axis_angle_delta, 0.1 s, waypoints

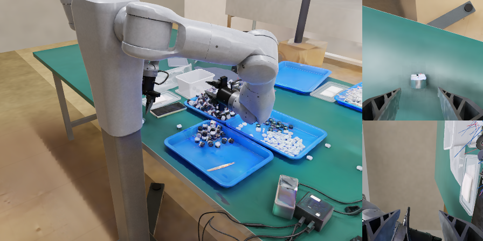R 385 -18 160, 0 100 0, 0 0 -100, 38. L 175 144 53, -25 -8 -97, -30 96 0, 38. Camera -391 -798 651, 55 66 -51, 77 -63 0

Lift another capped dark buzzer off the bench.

right position: 0.0 0.0 0.0; gripper: 3.8
left position: -0.2 -0.3 -1.4; rotation: -0.60 0.78 -0.20 0.2; gripper: 3.8
